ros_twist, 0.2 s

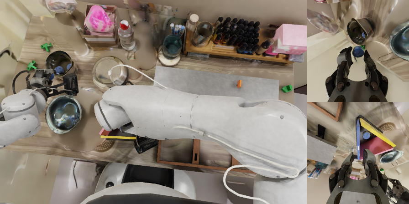R 280 118 168, 0 1 -100, -62 78 0, 27. L 374 437 164, 63 25 -74, -75 -8 -66, 33. Camera 223 24 913, 17 3 -99, 18 -98 0

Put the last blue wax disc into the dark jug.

right_twist: {linear: {x: 0.000, y: 0.000, z: 0.000}, angular: {x: 0.00, y: 0.00, z: 0.00}}
right_gripper: {position: 0.028}
left_twist: {linear: {x: 0.071, y: 0.007, z: -0.019}, angular: {x: -0.96, y: 0.11, z: 0.85}}
left_gripper: {position: 0.000}
